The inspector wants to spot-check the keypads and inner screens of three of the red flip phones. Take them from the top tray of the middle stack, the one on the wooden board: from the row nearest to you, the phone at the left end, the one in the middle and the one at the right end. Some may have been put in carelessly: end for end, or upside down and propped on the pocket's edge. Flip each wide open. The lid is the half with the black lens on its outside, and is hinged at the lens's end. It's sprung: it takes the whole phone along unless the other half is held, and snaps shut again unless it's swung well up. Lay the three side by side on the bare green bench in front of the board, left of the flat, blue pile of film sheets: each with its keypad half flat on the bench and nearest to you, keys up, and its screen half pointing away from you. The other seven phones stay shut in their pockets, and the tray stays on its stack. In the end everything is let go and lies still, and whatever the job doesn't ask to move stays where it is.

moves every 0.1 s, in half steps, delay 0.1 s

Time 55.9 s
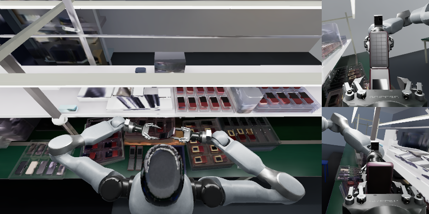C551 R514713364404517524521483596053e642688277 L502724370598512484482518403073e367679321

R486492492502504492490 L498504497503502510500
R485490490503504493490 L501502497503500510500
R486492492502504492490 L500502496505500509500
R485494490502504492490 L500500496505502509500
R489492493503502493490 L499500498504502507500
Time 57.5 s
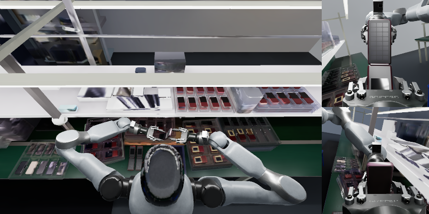C551 R511711362407525529524480595053e642688276 L510728367597511479477518404053e372679330

L501500502500500500485
L499500503500500500485
L499500503500500500485
R500500500500500500518
R500500500500500500518
R500500500500500500514
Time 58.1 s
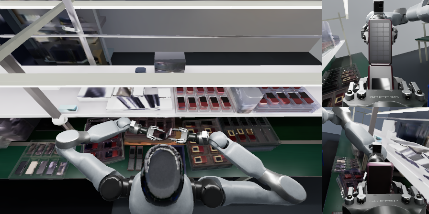C551 R511711363407525529524479595066e642689275 L510728367597511479477518404053e372679330

hold
hold
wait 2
R527494491 L476502503502500503490
R555486483 L452504505505502509490
R553484491 L455504511507500508490
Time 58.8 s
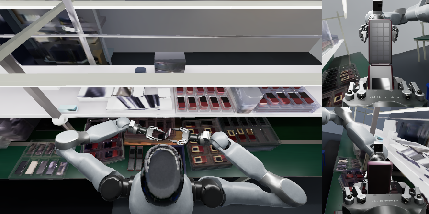C551 R516710360407525528523480595070e641692270 L505729367596515478475519405053e371679328

R554484493 L466510506511502510490
R563484488 L468518498512506516490
R572480492 L468518501512504516490
R549484496 L478512502509502511490e491504485
R550484498 L480516498509504511490
